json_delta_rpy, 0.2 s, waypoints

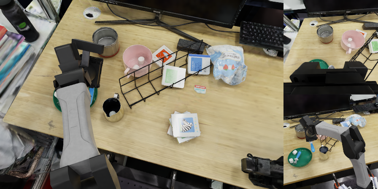R 439 250 130, 68 8 -73, 4 -100 -6, 22. Camera 151 -7 753, 40 11 -91, 26 -97 0

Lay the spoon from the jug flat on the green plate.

{"arm": {"position": {"x": -7.8, "y": 29.0, "z": -50.0}, "rotation": {"roll": -4.1, "pitch": 10.8, "yaw": 0.2}, "grip": 0.22}}
